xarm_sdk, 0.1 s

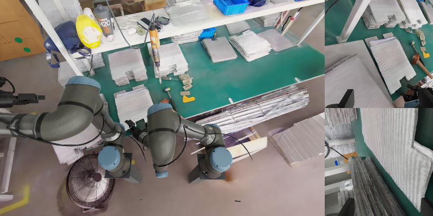R 260 270 75, 61 71 -35, -36 -13 -92, 88. L 246 647 422, 50 -51 -70, -12 -84 54, 87. Camera -192 -1 1055, 52 2 -85, 1 -100 -1
right.set_servo_cartesian([260.4, 269.9, 75.2, -110.5, 10.1, -44.7])
right.set_gripper_position(849)
left.set_servo_cartesian([246.0, 646.5, 422.3, 142.4, -28.6, 12.3])
left.set_gripper_position(845)

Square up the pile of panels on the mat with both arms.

right.set_servo_cartesian([250.2, 257.5, 78.4, -111.5, 11.5, -42.9])
left.set_servo_cartesian([246.1, 646.6, 422.4, 142.4, -28.6, 12.3])
